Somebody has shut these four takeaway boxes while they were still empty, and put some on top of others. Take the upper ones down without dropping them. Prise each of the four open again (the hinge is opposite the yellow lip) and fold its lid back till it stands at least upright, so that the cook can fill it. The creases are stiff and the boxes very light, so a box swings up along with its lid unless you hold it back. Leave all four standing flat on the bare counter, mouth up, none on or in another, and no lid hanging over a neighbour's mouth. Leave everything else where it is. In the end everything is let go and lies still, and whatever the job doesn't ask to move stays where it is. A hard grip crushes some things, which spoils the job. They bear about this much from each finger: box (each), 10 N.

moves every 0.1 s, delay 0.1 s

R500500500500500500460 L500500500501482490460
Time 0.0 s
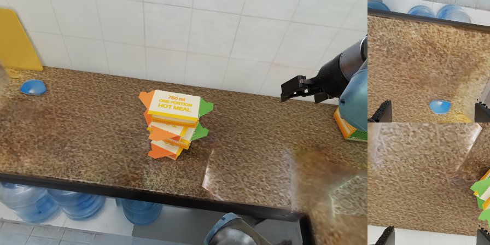C549 R580591357494588548400498491087 L359591342497589546400500495088

R500500500500500500460 L500500500502463481460
R500500500500500500460 L500500500502449473460
R500500500500500500460 L500500500502449474460
R500500500500500500460 L500500500502450474460
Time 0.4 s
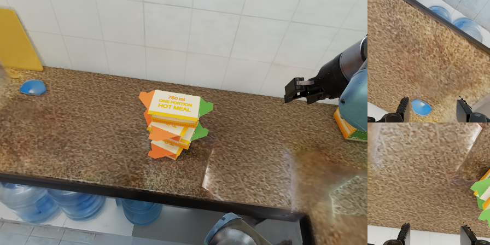C549 R580591357494588548400498491047 L359591342498589546420526446046

R500500500500500500460 L500500500502450474460
R500500500500500500462 L500500500501469483471
R500500500500500500477 L500500500501487493487
R500500500500500500492 L500500500500500500495
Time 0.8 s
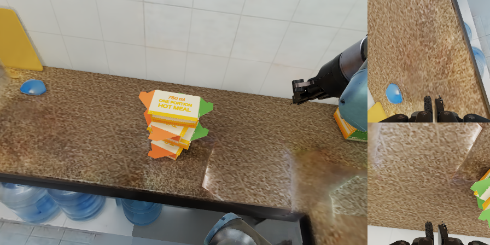C549 R580591357494588548400498491001 L359591342498589546458541419001

hold
hold
R499499501
R497497505498500502500
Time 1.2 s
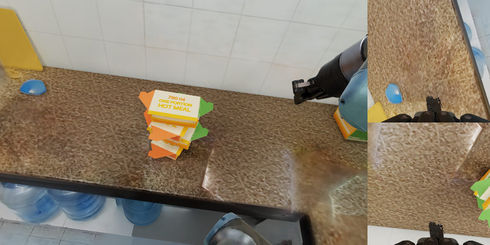C549 R580591357494588548400498491000 L359591342498589546458541419000

R495495511494501505500
R492493518491501508500
R488492525488501509500
R483493531486501509500
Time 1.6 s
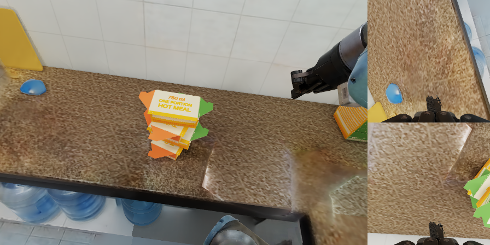C549 R577589362487591540401489493000 L359591342498589546458541419000

R478496537482502509500
R473500542480502509500
R466506546478502507500
R459513548477502505500
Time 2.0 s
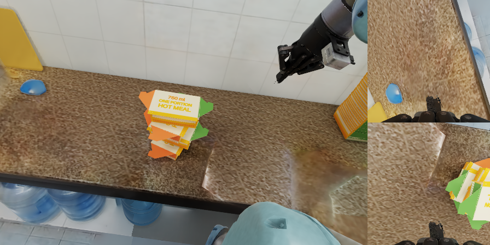C549 R568588377477596517403476499000 L359591342498589546458541419000

R451520548476502502500
R445527547476502499500
R438534543476501496500
R434540537477501494500
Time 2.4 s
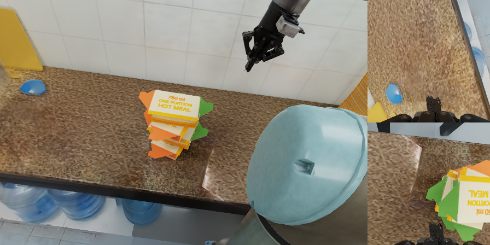C549 R549597395476596489403477509000 L359591342498589546458541419000

R432543530479501493500
R434545522481500491500
R438544515483500490500
R444541509486499490500
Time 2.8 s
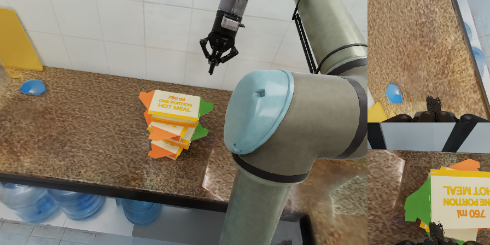C549 R525613405485592464402490514000 L359591342498589546458541419000

R453535505489499492500
R465527502492499494500
R479517500495500496500
R491508500
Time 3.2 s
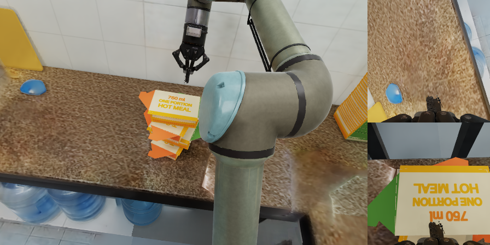C549 R511624406493588454401499514000 L359591342498589546458541419000

R498502500
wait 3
L502501503
L507504509
L515509519
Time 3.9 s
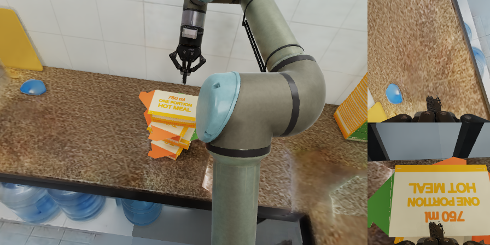C549 R511624406493588453401500514000 L360591343497589546458541419000

L524516529500499499500
L534521537
L544524543501498498500
L555527547502498498500
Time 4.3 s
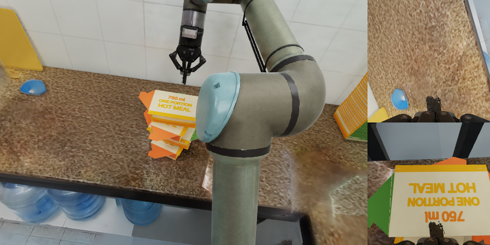C549 R511624406493588453401500514000 L371597355498588547459542419000

L566529548502497498500
L577531546503498498500
L587532542504498497500
L595532536505498495500
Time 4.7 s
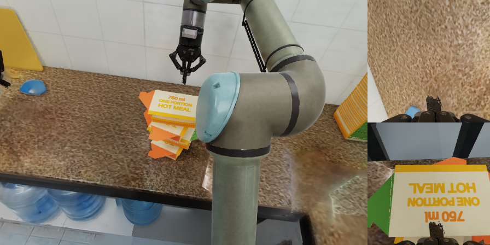C549 R511624406493588453401500514000 L399608372499587550463546419000

L602531528506497494500
L606530518507497493500
L608529507507498492500
L607527497507499490500
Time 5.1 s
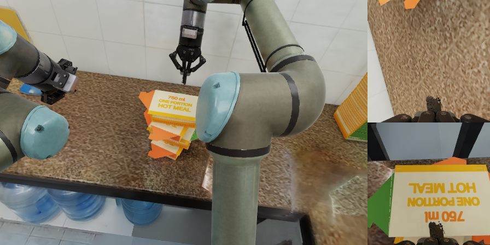C549 R511624406493588453401500514000 L437619378505582557470556422000

L604525488507499489500
L597522480506499488500
L589519474505499488500
L579517470504500488500
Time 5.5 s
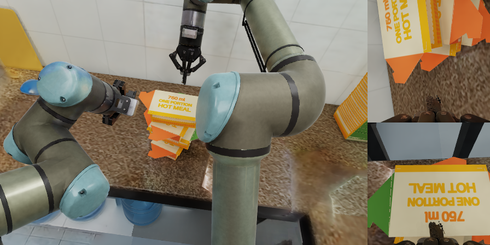C549 R511624406493588453401500514000 L473627372516576563480565427000

L569515468504500489500
L557512469503501490500
L544509473502501492500
L531507479501501493500
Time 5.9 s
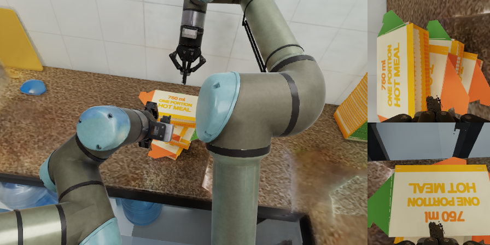C549 R511624406493588453401500514000 L496631360526571566489570429000

L518505487501500496500
L508503494
L501501499
hold
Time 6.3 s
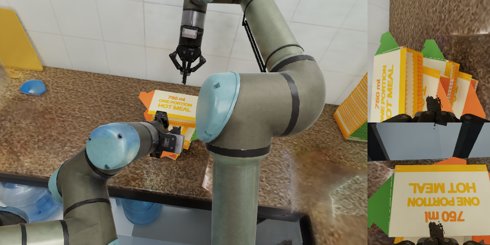C549 R511624406493588453401500514000 L500632356529569566491571430000

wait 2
L501503506
L505511521
L508522541
L507531555
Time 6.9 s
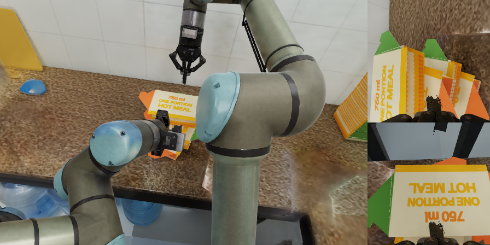C549 R511624406493588453401500514000 L502636363529569566491571430000

L502534555
L499526540
L499513519
L500503505
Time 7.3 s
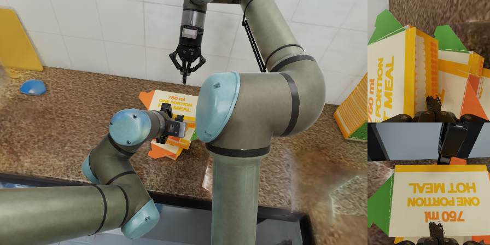C549 R511624406493588453401500514000 L503645378529569566491571430000

hold
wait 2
R495511501
R486530502500498500500
R483539502
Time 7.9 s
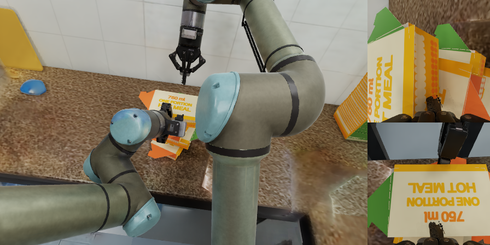C549 R509628407494588453401500514000 L503645378529569566491571430000

R488526500
R497508500
hold
hold
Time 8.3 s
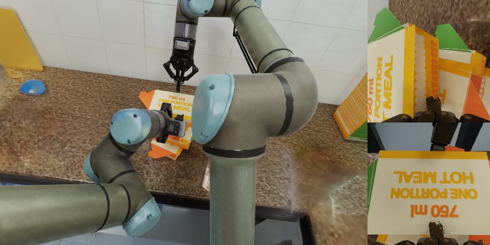C549 R506634407494588453401500512000 L503645379529569566491571430000

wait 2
R500501500
R500502500
R500503500
R500503500
R500502500
R500502499
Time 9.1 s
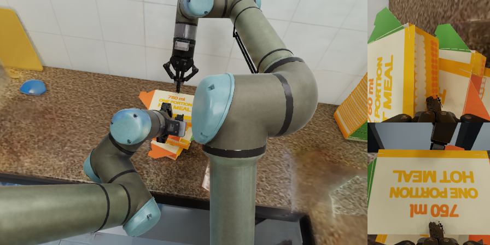C549 R506635407494588453401500512000 L503645379529569566491571430000

R500502499
hold
R500500500
hold
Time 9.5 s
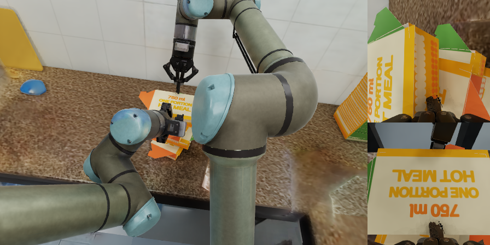C549 R506636407494588453401500512000 L503645379529569566491571430000

R500501500
hold
R500502500
hold
R500502500
hold
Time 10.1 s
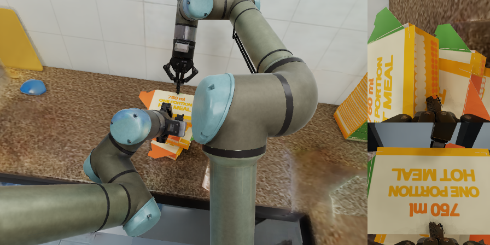C549 R506637407494588453401500512000 L503645379529569566491571430000

R500502500
hold
R500502499
hold
R500502499
R500500500
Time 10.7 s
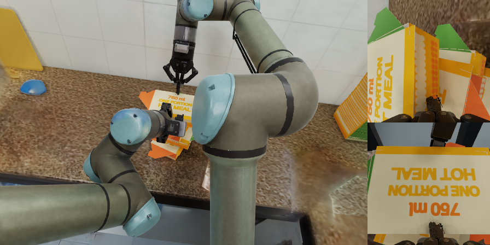C549 R506637407494588453401500512000 L503645378529569566491571430000

hold
R500499500
hold
hold
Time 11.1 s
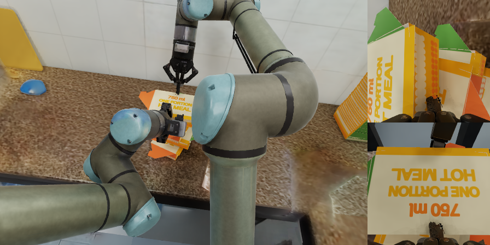C549 R506637407494588453401500512000 L503645378529569566491571430000

R500501501
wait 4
R500501500
R500502500
hold
hold
hold
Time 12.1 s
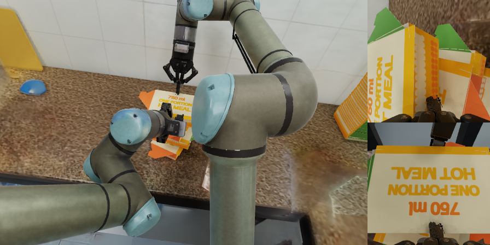C549 R506637407494588453401500512000 L503645378529569566491571430000

hold
L500496498
L499493495
L500477495
L500465497
L501459506
L502463512
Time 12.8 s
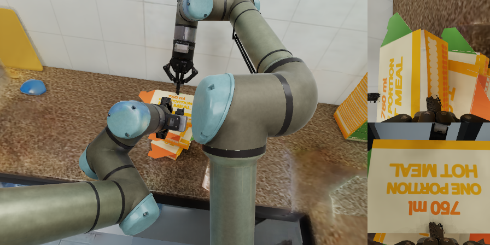C549 R506637407494588453401500512000 L503635378529569566491571430000

L502463520
L503460523
L501473517
L501488507
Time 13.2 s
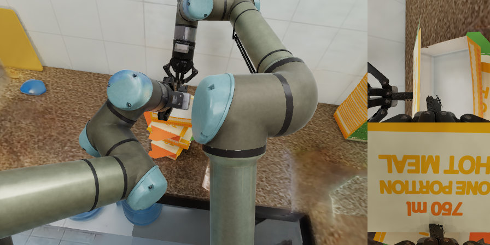C549 R506637407494588453401500512000 L504622385529569567491571430000

hold
hold
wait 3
R507491498501501500500
R525466490502504500500
